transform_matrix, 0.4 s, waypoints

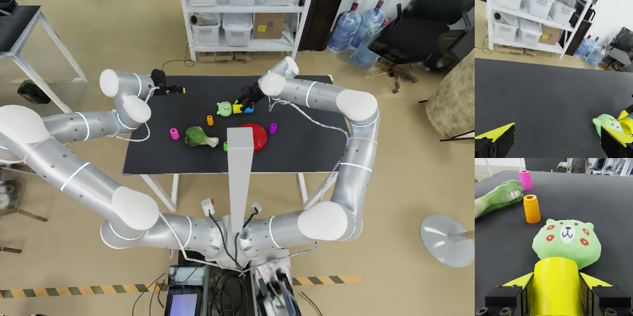R 696 -36 37, -13 72 -68, 98 19 0, 46. L 690 277 169, 57 -49 -66, -32 -87 38, 85. Camera -182 -13 1023, 49 -2 -87, -1 -100 1
right matrix: -0.129 0.983 -0.134 0.696 0.667 0.186 0.721 -0.036 0.734 0.003 -0.679 0.037; gripper: 0.046
left matrix: 0.761 -0.317 0.565 0.690 0.003 -0.870 -0.492 0.277 0.648 0.377 -0.662 0.169; gripper: 0.085

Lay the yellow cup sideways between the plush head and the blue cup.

right matrix: -0.129 0.983 -0.133 0.698 0.666 0.185 0.722 -0.036 0.735 0.005 -0.679 0.031; gripper: 0.000
